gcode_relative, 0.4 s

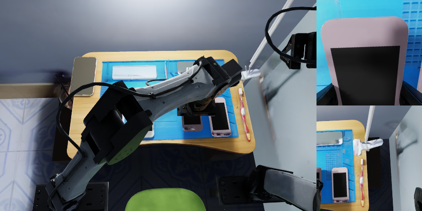R 269 -315 308, 50 -1 -87, -2 -100 -1, 98. L 241 -101 40, 4 2 -100, -3 -100 -2, 65. Camera -10 40 723, 37 -5 -93, -4 -100 3

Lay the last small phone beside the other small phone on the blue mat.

T1 G91 G1 X-0.7 Y-0.8 Z-0.1 A0.0 B0.0 C0.0 S98.0
T2 G91 G1 X-4.7 Y-9.9 Z-7.7 A0.2 B0.0 C0.0 S23.7
